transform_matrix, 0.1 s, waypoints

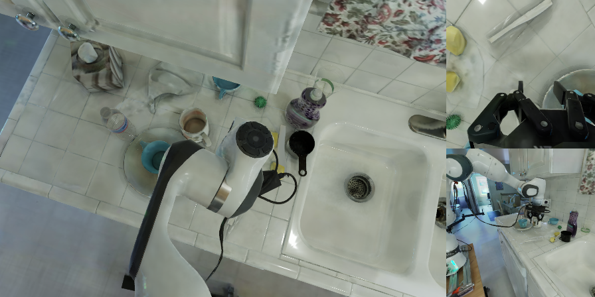R 627 -134 324, -2 16 -99, -59 79 14, 56. Camera 489 -162 1191, 22 4 -97, 19 -98 0
matrix: -0.805 -0.593 -0.015 0.627 -0.588 0.793 0.162 -0.134 -0.084 0.139 -0.987 0.324; gripper: 0.056

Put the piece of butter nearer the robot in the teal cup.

matrix: -0.736 -0.677 -0.017 0.639 -0.675 0.731 0.099 -0.190 -0.054 0.085 -0.995 0.311
